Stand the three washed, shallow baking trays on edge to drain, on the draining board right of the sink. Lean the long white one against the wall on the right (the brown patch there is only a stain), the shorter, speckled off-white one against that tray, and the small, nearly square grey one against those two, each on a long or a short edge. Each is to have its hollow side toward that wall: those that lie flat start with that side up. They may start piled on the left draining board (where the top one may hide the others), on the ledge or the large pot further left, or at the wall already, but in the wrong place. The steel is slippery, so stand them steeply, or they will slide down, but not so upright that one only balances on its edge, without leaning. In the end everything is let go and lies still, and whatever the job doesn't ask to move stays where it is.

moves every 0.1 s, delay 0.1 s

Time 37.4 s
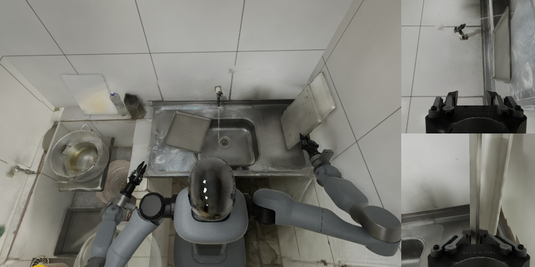C560 R639772404495533594599515500013e636688265 L416779365542499591500600501049e398725223

R501507499
R501508499
R501510499
R500500500500500500490
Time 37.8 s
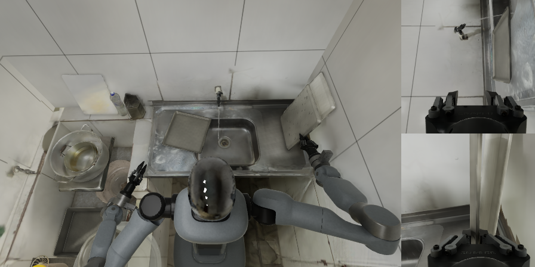C560 R639773405495531595599515500013e637689266 L416779365542499591500600501049e398725223

R500500500
hold
hold
hold
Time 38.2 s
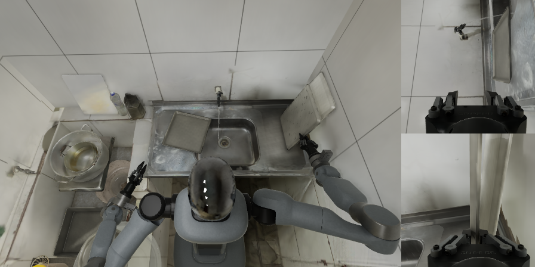C560 R639773405495531595599515500013e637690266 L416779365542499591500600501049e398725223

R500501499500500500540
R500501499500500500540
R500502499500500500540
R500501499500500500524
R500501500500500500512
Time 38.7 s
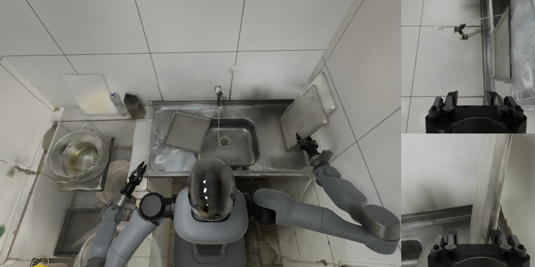C560 R639773405495531595599515500059e637690266 L416779365542499591500600501049e398725223

R500500500500500500505
hold
hold
hold
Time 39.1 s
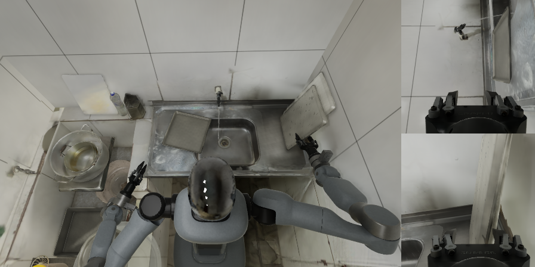C560 R639773405495531595599515500063e636689265 L416779365542499591500600501049e398725223

hold
R499500485
R499500470
R499502463
R497502465500500499500
R487502473502497496500
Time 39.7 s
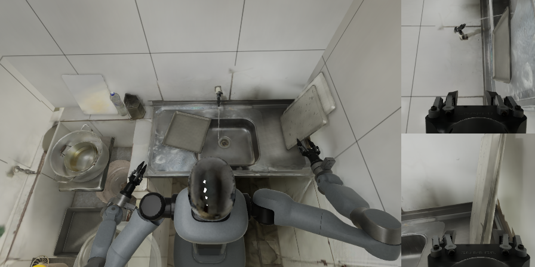C560 R639773392495530595599514501063e632684261 L416779365542499591500600501049e398725223

R478502480504495493500
R467502489506492490496e500507492
R460503494507491488500e503514492
R457500499509491489494
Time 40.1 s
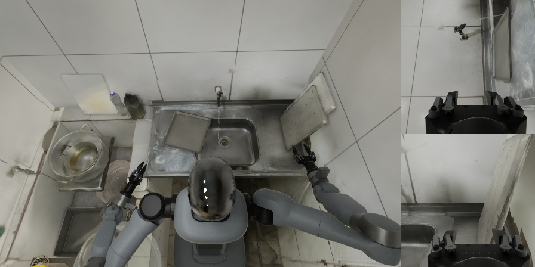C560 R627773387489523597599497512060e631684259 L416779365542499591500600501049e398725223

R455501499508490489500
R456501498508490488495e507519496
R457501498508490488500e506524492
R458500501509490488495
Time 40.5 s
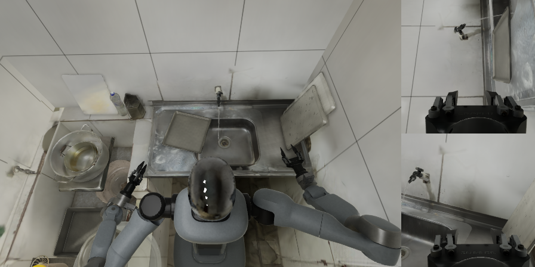C560 R611773386478515597595479524056e634689259 L416779365542499591500600501049e398725223

R458501502509490488500
R457503502509490488495
R457504503508490488500e510525506
R457505506508490488495e511526510
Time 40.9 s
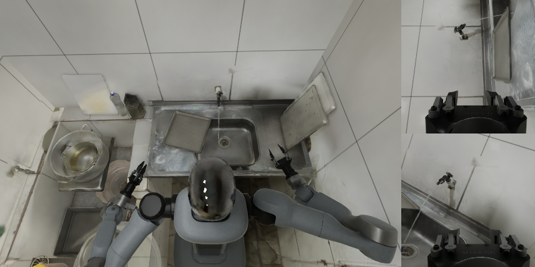C560 R591774386464507593582454535050e638699262 L416779365542499591500600501049e398725223

R457504508509490488500
R456507510509490488500
R456509511509490488500
R456511514508490487500
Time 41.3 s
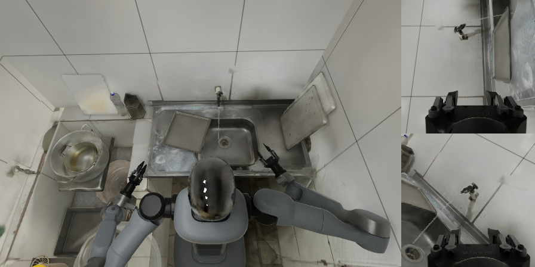C560 R573777389452502588566435538047e643709271 L416779365542499591500600501049e398725223

R457513516508490487500
R457514518509489487500
R457517520509489487500
R457517523509490487500
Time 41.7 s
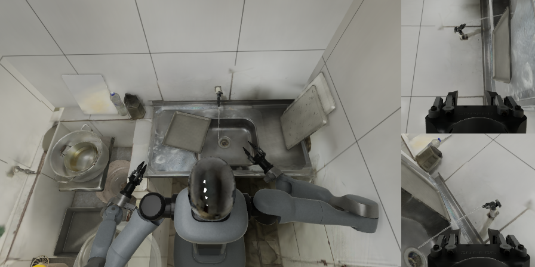C560 R557782394441502580547420537047e646718285 L416779365542499591500600501049e398725223

R456517525509490487500
R456517525509489487500
R457517525509489487500
R457518525509490486500
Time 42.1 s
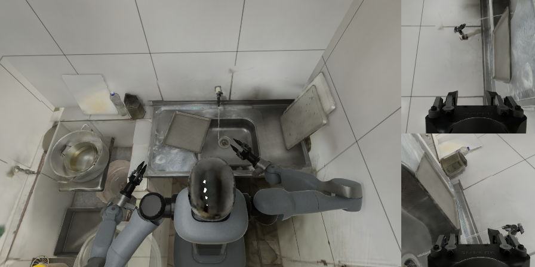C560 R538790403430505571525409531047e645728305 L416779365542499591500600501049e398725223

R457518525509490486500e488526541
R457517525509490487500e485526539
R459518526509491487500
R463520523509490488500
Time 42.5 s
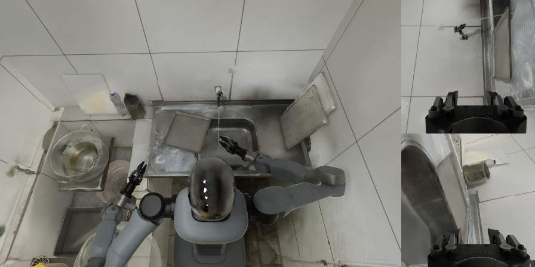C560 R520798412421512561502402521047e640737322 L416779365542499591500600501049e398725223

R469520523509491489500
R480526520507493489500
R485529516506493489500
R494519510503496493500
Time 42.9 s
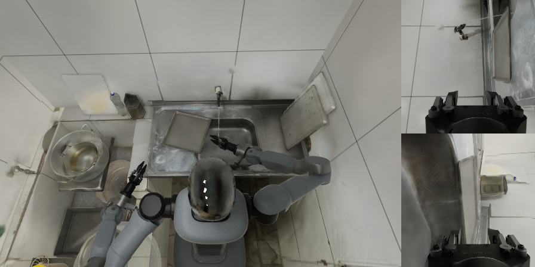C560 R508807419416518552484402508047e632742335 L416779365542499591500600501049e398725223

R499505505
hold
hold
hold
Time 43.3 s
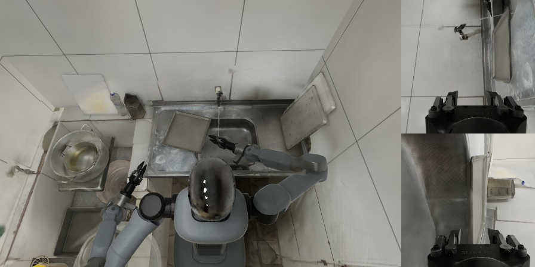C560 R507810421416520550480402505047e630743339 L416779365542499591500600501049e398725223

R492503505
R483505511
R478505514
R479504515
R479505515501500501493
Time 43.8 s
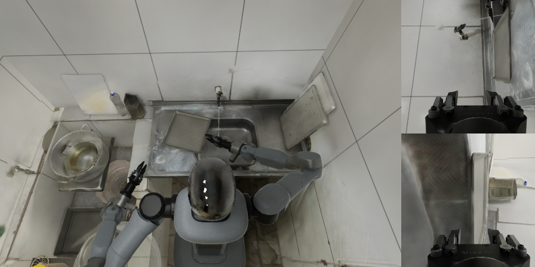C560 R500812425416521550479402506047e625746343 L416779365542499591500600501049e398725223

R479505514501500501493
R488503509500500500460
R497500504500501500460
R501499502500501500471
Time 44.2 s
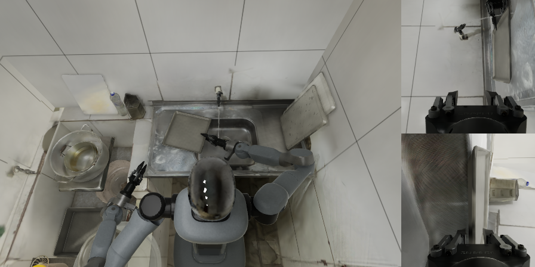C560 R494813428416520550480402505023e620749348 L416779365542499591500600501049e398725223

R500500501500500500482
R500501500500500500482
R500501500500500500482
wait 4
R500488500501500504490
R500475500502500507490
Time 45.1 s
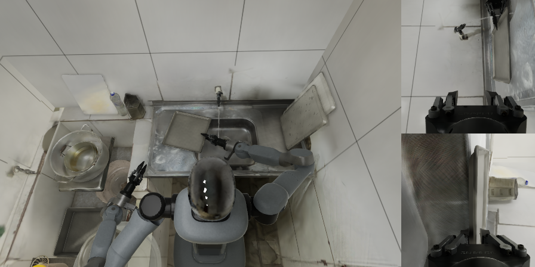C560 R494813429415519550481402505018e620749348 L416779365542499591500600501049e398725223

R501467501503500509490
R501466501503500510485
R504468497502501510487
R505465494502501511487
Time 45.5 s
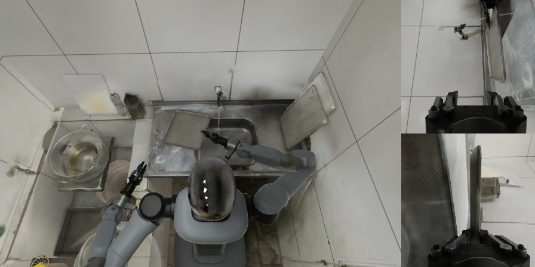C560 R495802428414507551493400502013e623749345 L416779365542499591500600501049e398725223

R514468481498504512487
R524473471495506513490
R530477460493506513490
R532477458492506513490
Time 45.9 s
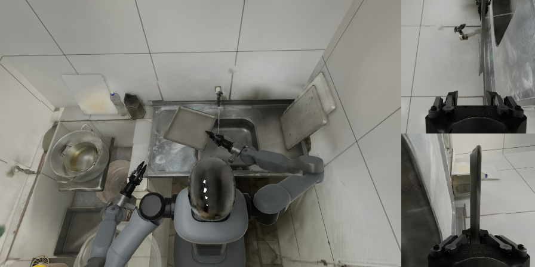C560 R503793420418497556509401507013e630747336 L416779365542499591500600501049e398725223

R532477457492507513490
R532478457492507513490e522487453
R531479456491507514490e519485453
R533477458492507514490
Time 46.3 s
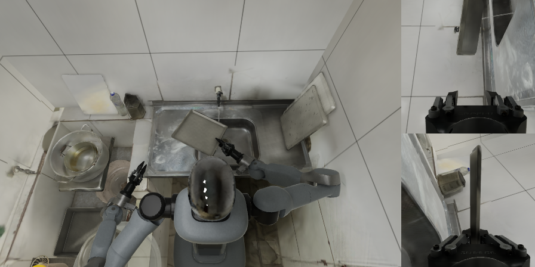C560 R517786404425491566527405518013e640742318 L416779365542499591500600501049e398725223

R532477459492507513490
R533480460491507513490
R534481464491507514490
R535483470492507514490
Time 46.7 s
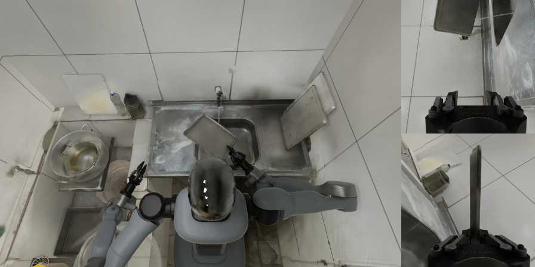C560 R532779388435487575546415526013e645732302 L416779365542499591500600501049e398725223

R536485476492508513490
R537487480491508513490
R538487484491508513490
R539488488491508513490
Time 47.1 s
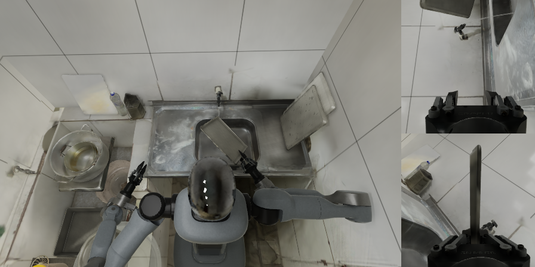C560 R550774379447487584566431531013e646718288 L416779365542499591500600501049e398725223

R540490493491508514490
R540491497491509513490
R541492501492509513490
R540492503492508513490
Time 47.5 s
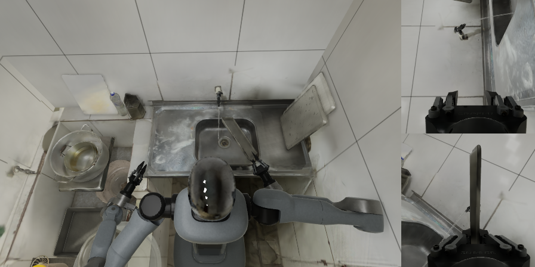C560 R567773377460491591581451531013e645707280 L416779365542499591500600501049e398725223

R542493507492508513490e492472489
R543492510492508513490e492472491
R541494511492508513490
R543494512492508512490
